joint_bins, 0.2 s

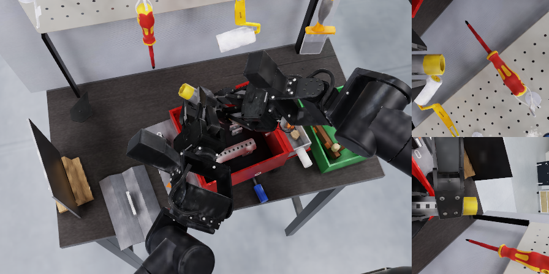R joints -25 -41 44 -103 -31 32 24, 494 -67 231, 43 73 -53, 88 -48 5, 24. L joints -13 13 -57 -93 64 -28 38, 502 -31 255, 96 -20 -22, 4 -64 77, 35. Camera 142 44 953, 38 -10 -92, -25 -97 0

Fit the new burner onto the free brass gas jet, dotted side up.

128 128 128 128 128 128 128 0 128 128 128 128 128 128 128 96
